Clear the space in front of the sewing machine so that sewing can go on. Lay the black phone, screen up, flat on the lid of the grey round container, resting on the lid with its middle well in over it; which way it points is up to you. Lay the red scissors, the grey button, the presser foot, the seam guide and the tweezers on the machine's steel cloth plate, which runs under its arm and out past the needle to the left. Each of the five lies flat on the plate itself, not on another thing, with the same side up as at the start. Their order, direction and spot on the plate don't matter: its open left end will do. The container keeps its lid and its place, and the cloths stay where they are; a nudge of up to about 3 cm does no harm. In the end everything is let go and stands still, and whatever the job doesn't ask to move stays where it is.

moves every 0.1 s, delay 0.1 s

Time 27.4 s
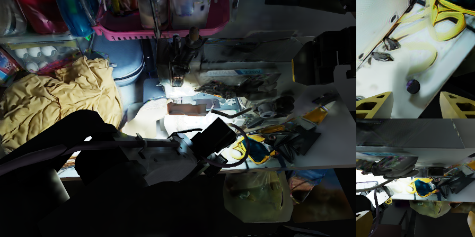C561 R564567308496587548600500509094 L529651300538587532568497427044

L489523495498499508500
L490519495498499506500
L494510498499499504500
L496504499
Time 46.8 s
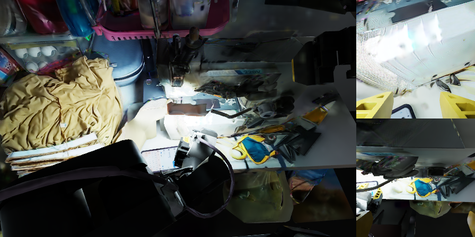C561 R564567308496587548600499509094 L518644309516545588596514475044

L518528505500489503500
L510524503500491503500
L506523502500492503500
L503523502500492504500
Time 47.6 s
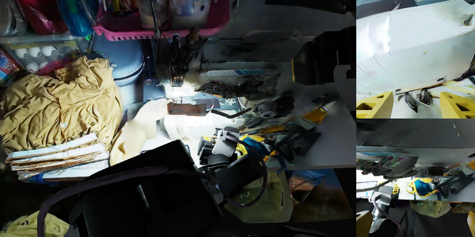C561 R564567308496587548600499509094 L532649313506546589598513486044

L497523499500496505500
L497524499499496506500
L497525498499496506500
L496523498500497505500
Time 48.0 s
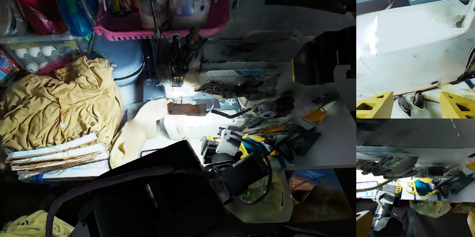C561 R564567308496587548600499509094 L534650314505546589598513488044

L493522497500497505500
L490522496500497506500
L490522496500497506500
L490522496499498506500
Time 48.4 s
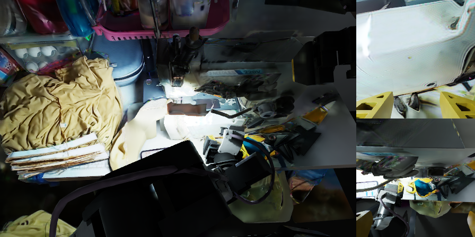C561 R564567308496587548600499509094 L535650314504546589599512489044

L490522496499498506500
L491519496499498505500
L494511497500499503500
L497504499
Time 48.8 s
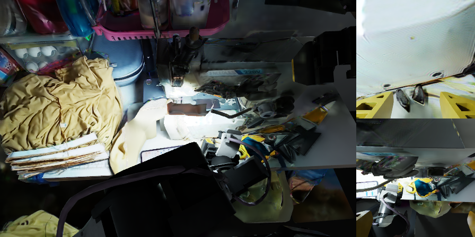C561 R564567308496587548600499509094 L533655313501547589598517490044

hold
hold
hold
L498501500
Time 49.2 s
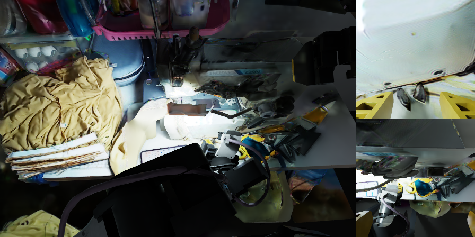C561 R564567308496587548600499509094 L533655313500546589598517491044

L498502499
L498502499
L498502499
L498502499
L498502499
L498502499
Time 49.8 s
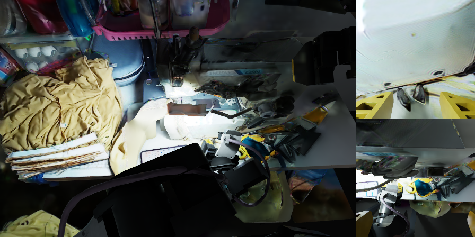C561 R564567308496587548600499509094 L533655313500546589598517491044

hold
hold
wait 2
L495495500498504500500
L489490499496509501500
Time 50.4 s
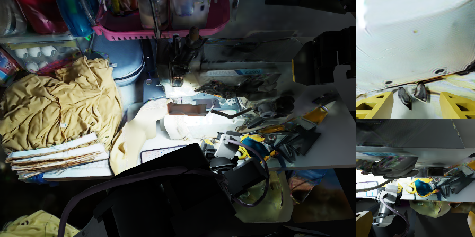C561 R564567308496587548600499509094 L533656313501546589598517491044

L484484498493515502495
L485471502493519499495
L487470505493521498494
L487480503492524500494
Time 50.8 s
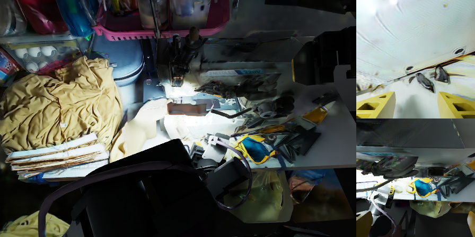C561 R564567308496587548600499509094 L524655311510552585596518478039

L488493499492524503494
L492498498493522503500
L498496498495519501500
L502491500497516499500
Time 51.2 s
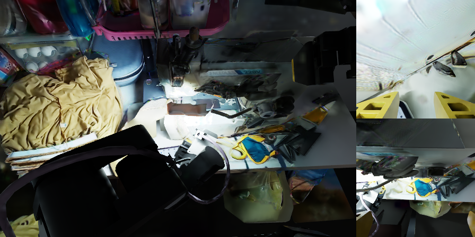C561 R564567308496587548600499509094 L517656310522560577589519459032

L503488502499513498500
L503488503500511497500
L502488503500509497500
L501489503500509497500
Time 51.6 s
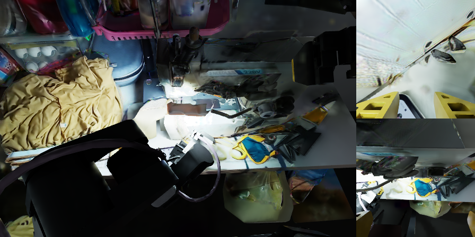C561 R564567308496587548600499509094 L515658309529564571584519449032

L501489504500509497500
L502487505500507497500
L504486505501505497500
L507484505502504496500
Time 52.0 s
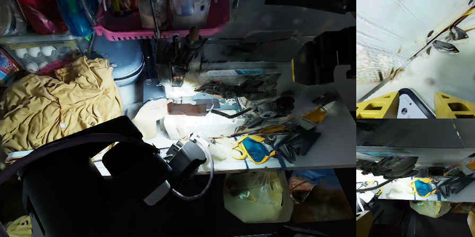C561 R564567308496587548600499509094 L513660309533566568580519444032

L506484505502503496500
L506484506502502496500
L506483506502502496500
L505486506502501496500
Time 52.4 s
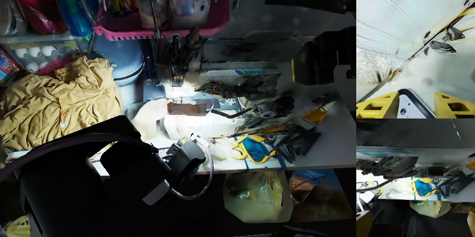C561 R564567308496587548600499509094 L514659309534565567579518442032

L503491504
L501497501
hold
hold
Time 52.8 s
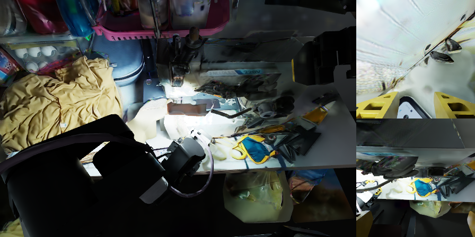C561 R564567308496587548600499509094 L515656310537564568579517441032

hold
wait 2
L506494501501494499500
L511489502502488498500
L518484505504481497508
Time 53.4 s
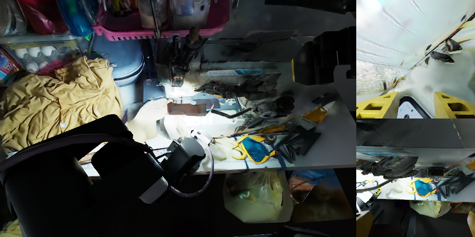C561 R564567308496587548600499509094 L514656310535564568580517443032

L525478507507478494508
L525480509509474493509
L520486510510472494505
L518495509510471495505
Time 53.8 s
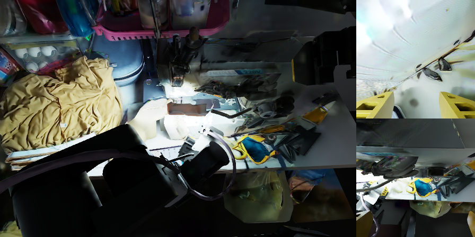C561 R564567308496587548600499509094 L522651311524560576589517458043

L515507506509471497500
L511514504508473498500
L510512503509476497500
L508510503509479497500
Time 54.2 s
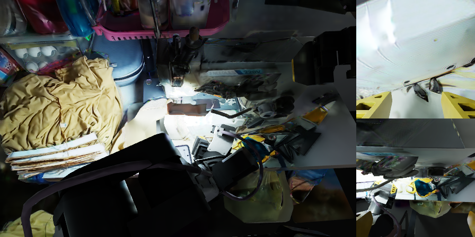C561 R564567308496587548600499509094 L529651313505555583597518482047

L505508501507484498500
L505509500507487498500
L505510499506489499500
L507513498506489500500
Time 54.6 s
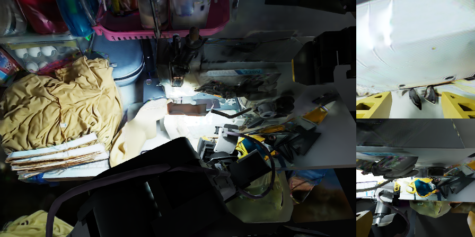C561 R564567308496587548600499509094 L531651314493551586599516498047

L507514497505489501500
L508514498506490501500
L506511498506492500500
L503509497505495500500
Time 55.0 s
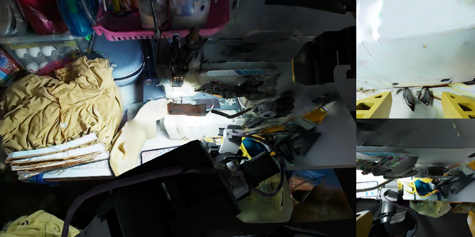C561 R564567308496587548600499509094 L533653314486550586598517506047

L501509496504497501500
L501509496503498502500
L501510496503498502500
L502510496503499503500
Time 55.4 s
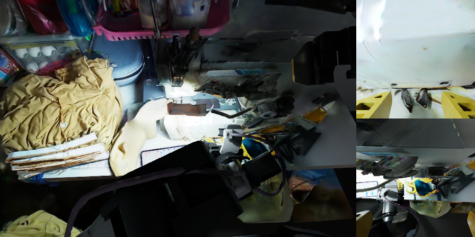C561 R564567308496587548600499509094 L533653315485548586598515509047

L500509496502499503500
L499505497
hold
hold
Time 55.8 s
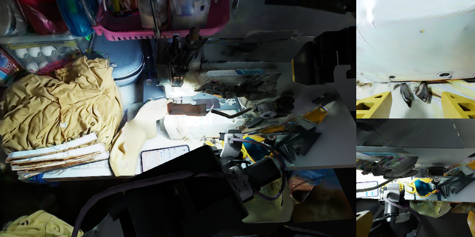C561 R564567308496587548600499509094 L533655313483546587598517510047

hold
hold
hold
L496497498497507500500
L491492496495514500500
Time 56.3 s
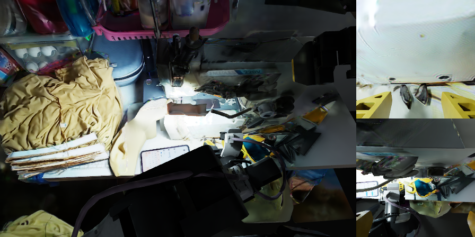C561 R564567308496587548600499509094 L534655314484545588598514511047

L484489493491520503500
L485480494490524504500
L488476498490525503500
L486481497490526505500
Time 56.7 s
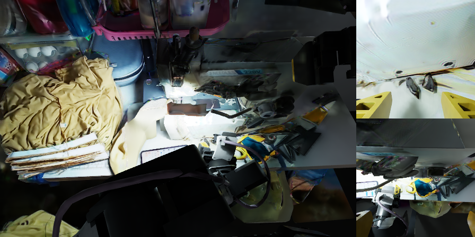C561 R564567308496587548600499509094 L530654311499550587599514493047

L486489495489528506500
L487493493489529506500
L488495493490529505500
L490495492491529504500
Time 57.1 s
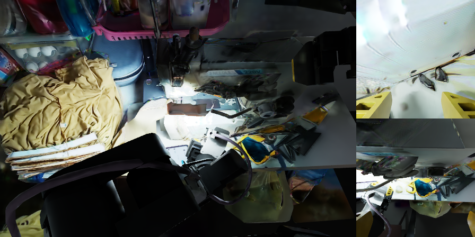C561 R564567308496587548600499509094 L524652310515559580594517470047

L491497491492530504500
L491497490492530504500
L491498490493530504500
L492498490493530503500
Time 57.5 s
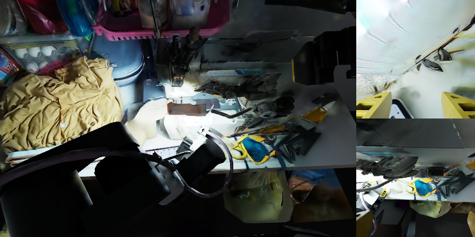C561 R564567308496587548600499509094 L518654309530569566581519445047

L493498490494529503500
L495497490495527502500
L496496489496524502500
L498494490498518500500
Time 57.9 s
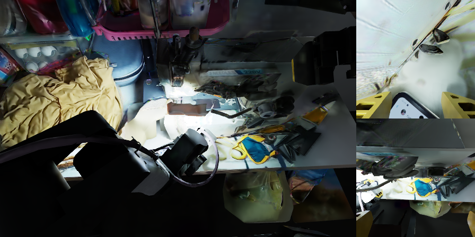C561 R564567308496587548600499509094 L515656308538574556568518429047

L498493491499516499500
L496494492498515500500
L494494494498516500500
L494494494498516500500
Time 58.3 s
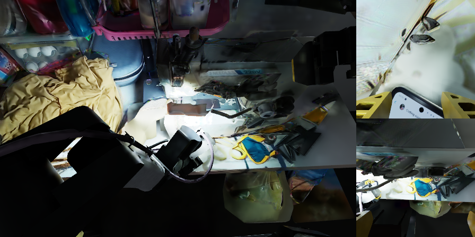C561 R564567308496587548600499509094 L514658306541578548558518421047

L498490496500513498500
L501488496501510497500
L503487497501507496500
L502487498501505496500
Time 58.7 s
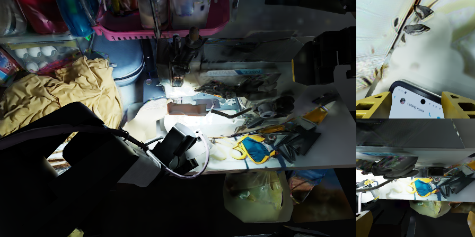C561 R564567308496587548600499509094 L513659305543580543550518415047

L501487498501504496500
L501487499501504496500
L500490498500503497500
L499496497
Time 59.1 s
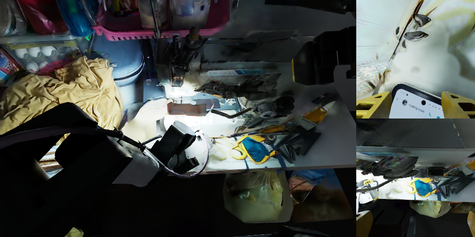C561 R564567308496587548600499509094 L513656306546578543548518414047

L498501497
L498502498
hold
hold
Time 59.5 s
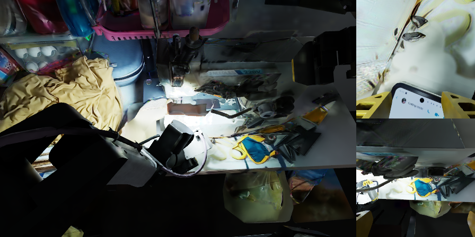C561 R564567308496587548600499509094 L513656305548578541547517413047

hold
L504496502502493497500
L508491503503486494500
L512488505505480493500
L515487505505477492500
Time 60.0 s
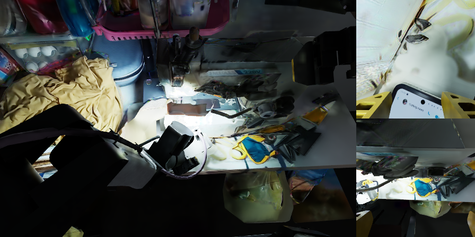C561 R564567308496587548600499509094 L514655306548576545552517416047

L514487506506475492500
L512488508506473492500
L512491510507472493500
L514492512508471492500
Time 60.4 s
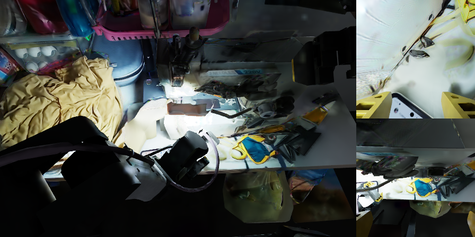C561 R564567308496587548600499509094 L518652305542570557569517429047

L517494515509471492500
L515500514509470494500
L513503513509470495500
L512505512510470495500
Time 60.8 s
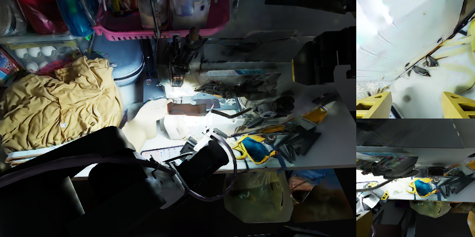C561 R564567308496587548600499509094 L524650308530564571584517449047

L512505512510471495500
L512506511511471496500
L512506510511472496500
L511505509511475496500
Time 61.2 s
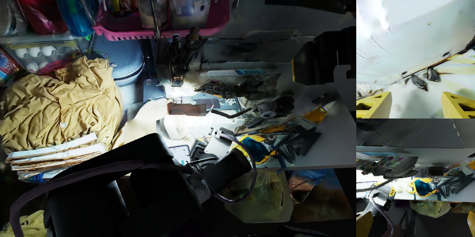C561 R564567308496587548600499509094 L528652310512559580594519472047

L509503507511478496500
L506501505510484496500
L506502504509487496500
L507505503508487498500
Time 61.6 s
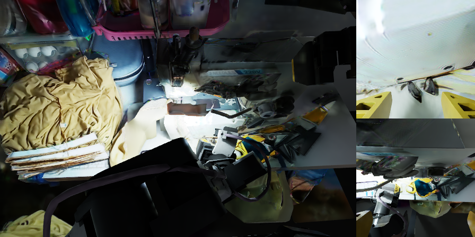C561 R564567308496587548600499509094 L530653312498554584598518491047

L509508502508487499500
L511508501509487498500
L509505500508490498500
L506503500508493498500
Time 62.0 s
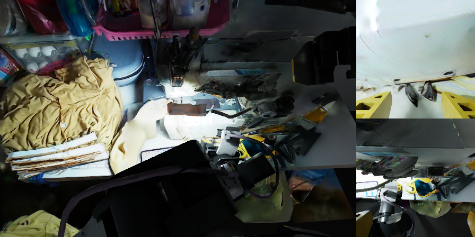C561 R564567308496587548600499509094 L532654313489552585598519501047

L504502500507495498500
L504504499505497500500
L504505498505497501500
L504506498504498501500
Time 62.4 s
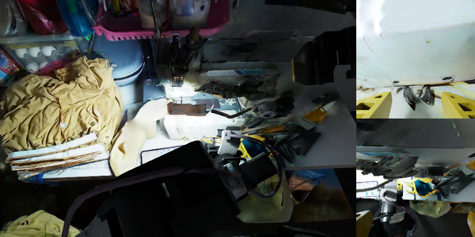C561 R564567308496587548600499509094 L532654314487549586598516506047

L502505497503499501500
L501502498
hold
L502499501
